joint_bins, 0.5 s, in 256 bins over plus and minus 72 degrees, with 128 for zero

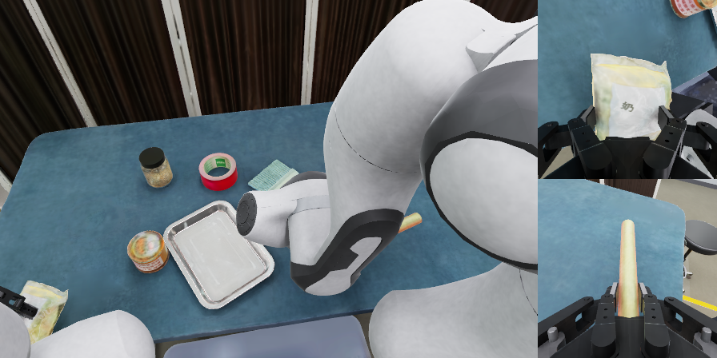R joints -18 -4 52 -163 -55 125 102, 296 -224 95, 18 -73 -66, -93 -33 12, 24. L joints 25 0 29 -153 -13 127 33, 208 475 86, -11 -44 -89, -22 -86 45, 72. Camera -97 -7 790, 65 -4 -76, -9 -100 -3

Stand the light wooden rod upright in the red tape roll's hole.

143 99 93 126 193 153 44 0 115 106 113 114 133 124 114 216
